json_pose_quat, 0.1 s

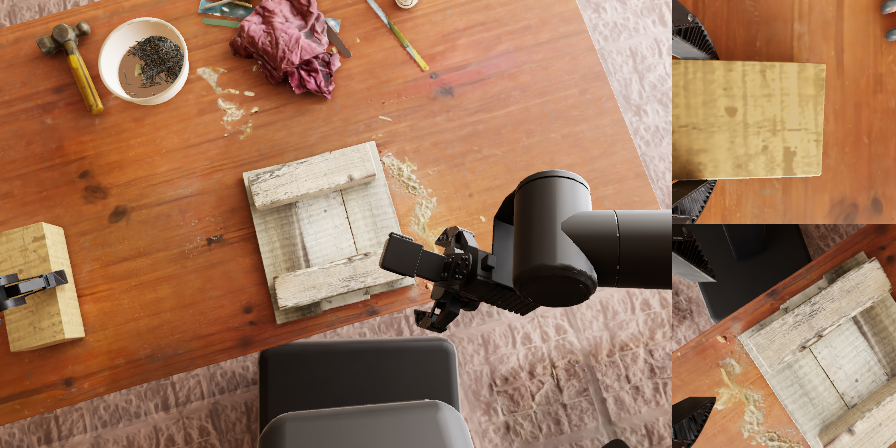R 267 -114 114, 7 20 -98, 95 -31 0, 108. L 255 587 27, 20 6 -98, 29 -96 -1, 105. Camera 207 0 945, 17 4 -98, 1 -100 -4
{"right": {"position": [0.267, -0.114, 0.114], "rotation": [0.062, -0.805, -0.583, -0.086], "gripper": 0.108}, "left": {"position": [0.255, 0.587, 0.027], "rotation": [0.018, -0.984, -0.146, -0.102], "gripper": 0.105}}

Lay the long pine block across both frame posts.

{"right": {"position": [0.267, -0.146, 0.121], "rotation": [0.057, -0.838, -0.536, -0.089]}, "left": {"position": [0.255, 0.587, 0.034], "gripper": 0.063}}
